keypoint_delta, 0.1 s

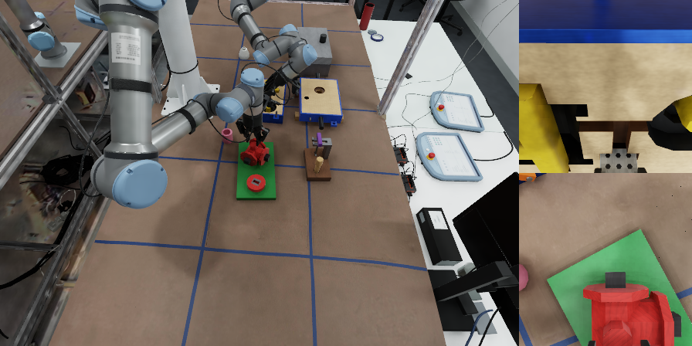R -18 857 769, 1 100 0, 89 -1 -45, 42. L 21 902 1131, -66 74 7, -12 -1 -99, 34. Camera 986, 1 82 58, 100 -1 0

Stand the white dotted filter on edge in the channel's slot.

R500500500504500498496500502 L505502496497495538490493470
